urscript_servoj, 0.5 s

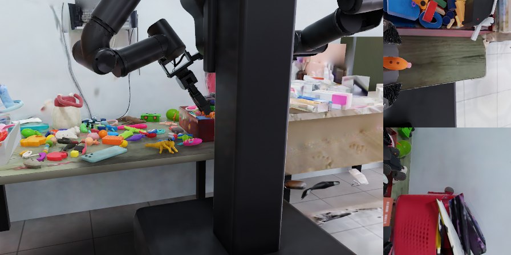R joints 72 -6 -7 -149 -9 -2 5, 265 -231 287, 95 13 -28, 13 -99 -1, 82. L joints 1 39 -60 -145 -38 66 -66, 132 -3 136, -11 -51 -85, -99 8 8, 17. Camera -1040 453 405, 91 -31 -26, -32 -95 0
servoj([1.2607, -0.1128, -0.1245, -2.6031, -0.1494, -0.0322, 0.0927]) # right
rq_move(0) # right
servoj([0.0177, 0.6779, -1.0485, -2.5350, -0.6687, 1.1592, -1.1544]) # left
rq_move(201) # left

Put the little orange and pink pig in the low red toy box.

servoj([-0.2540, 0.5367, -1.1021, -2.3724, -0.7110, 1.2760, -1.2975]) # left
rq_move(244) # left
